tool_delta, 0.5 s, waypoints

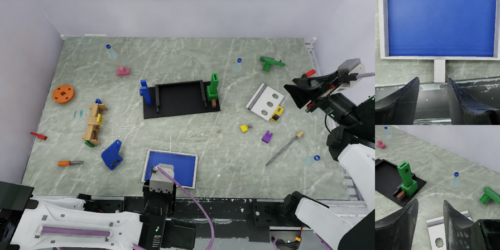R 299 487 334, -62 0 78, 78 0 62, 33. L -77 671 58, 5 72 69, 99 4 -11, 36. Camera 720, 0 92 39, 100 0 0

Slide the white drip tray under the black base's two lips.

R500500500500500500501 L494509519497501499499
